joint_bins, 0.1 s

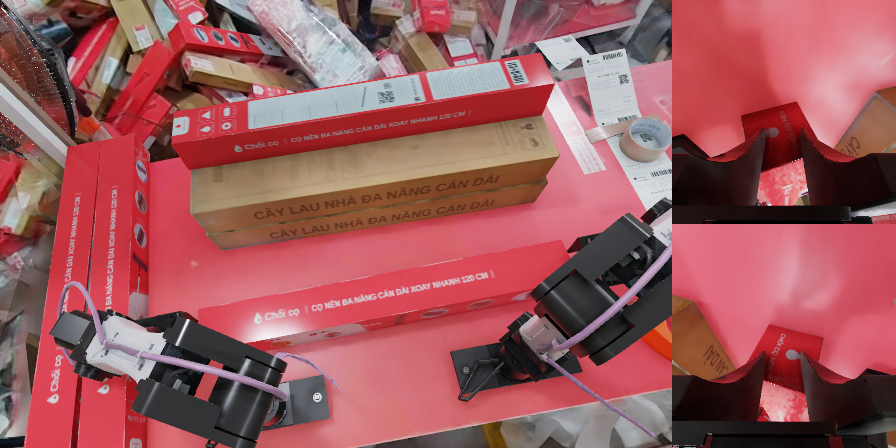R joints -65 80 43 -47 -18 25, 144 -374 57, 32 3 -95, -95 0 -32, 40. L joints 61 72 37 -48 17 -30, 143 340 57, 32 -3 -95, 95 0 32, 38. Camera -109 30 853, 47 2 -88, -16 -98 -10

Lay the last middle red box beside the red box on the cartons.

128 125 131 123 127 129 113 127 126 132 122 129 127 112
